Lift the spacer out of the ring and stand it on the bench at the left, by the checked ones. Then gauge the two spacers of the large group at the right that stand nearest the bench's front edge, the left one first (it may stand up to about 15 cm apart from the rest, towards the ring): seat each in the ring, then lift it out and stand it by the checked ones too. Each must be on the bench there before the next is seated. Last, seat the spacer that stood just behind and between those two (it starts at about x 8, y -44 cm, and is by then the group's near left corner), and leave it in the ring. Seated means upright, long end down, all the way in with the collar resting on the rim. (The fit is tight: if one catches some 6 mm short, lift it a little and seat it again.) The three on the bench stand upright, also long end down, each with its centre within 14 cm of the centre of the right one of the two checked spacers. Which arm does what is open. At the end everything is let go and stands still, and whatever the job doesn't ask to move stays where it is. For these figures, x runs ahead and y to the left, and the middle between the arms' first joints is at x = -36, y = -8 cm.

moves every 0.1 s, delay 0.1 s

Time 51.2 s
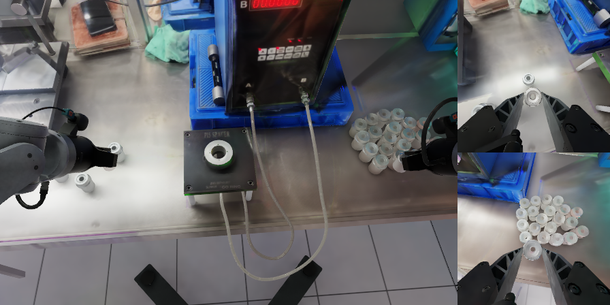C561 R589651330490588547598500521030e622589227 L431655333510587548598499480030e386570240

R461470501
R462474502
R467479503501497499490
R468484503500497499490
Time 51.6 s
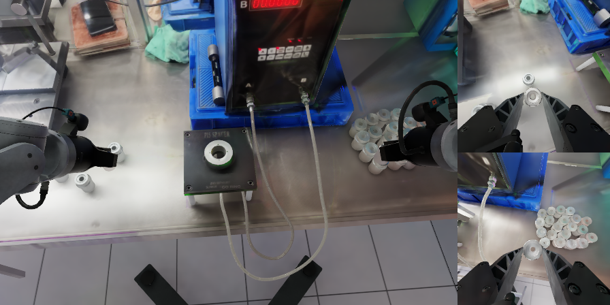C561 R575641330489588547598500522030e621588232 L431655333510587548598499480030e386570240

R468486503500497499490
R466488503500496500490
R465490504499496500490
R465493504499497499490
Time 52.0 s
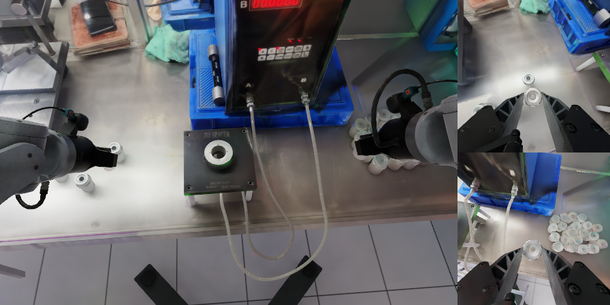C561 R562637330488589545597501525030e620585240 L431655333510587548598499480030e386570240

R464495505500496499490
R464497504500496499490
R464499504499497499490
R464500503499496499490
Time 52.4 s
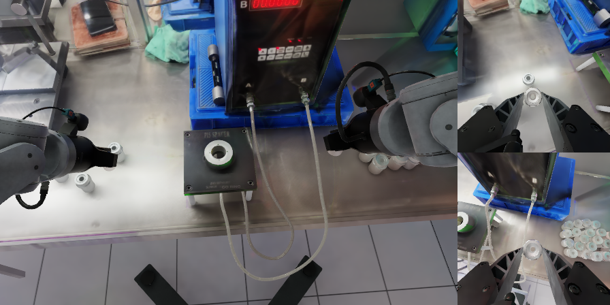C561 R547635331487589544596500529030e616582251 L431655333510587548598499480030e386570240

R465501504499496499490
R465501504499497499490
R465501504499497499490
R465501504499497499490
